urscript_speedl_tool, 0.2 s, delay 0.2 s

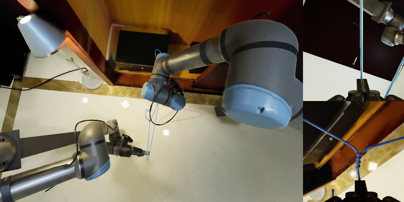R 44 907 205, -24 89 38, 64 44 -63, 3. L -12 919 -179, 95 -31 -4, -26 -85 46, 3. Camera 1303, 1 99 15, 100 -1 0

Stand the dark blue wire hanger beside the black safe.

speedl(in_tool([-0.049, -0.276, 0.067, 0.33, -0.27, 0.33]), a=5) # right
rq_move(254) # right
speedl(in_tool([0.002, 0.002, 0.001, 0.00, 0.00, 0.00]), a=5) # left
rq_move(255) # left
